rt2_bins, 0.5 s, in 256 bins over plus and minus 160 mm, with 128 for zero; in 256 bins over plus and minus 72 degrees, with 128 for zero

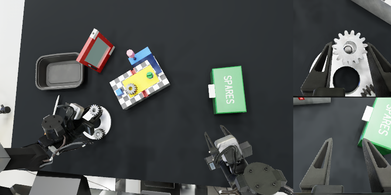R 266 -260 176, 74 35 -58, 43 -90 0, 39. L 324 159 58, 63 -34 -70, -47 -88 0, 42. Camera 299 -196 730, 11 22 -97, 2 -97 -22

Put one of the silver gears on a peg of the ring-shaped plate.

0 128 128 128 128 128 128 145 127 128 120 128 128 128 255
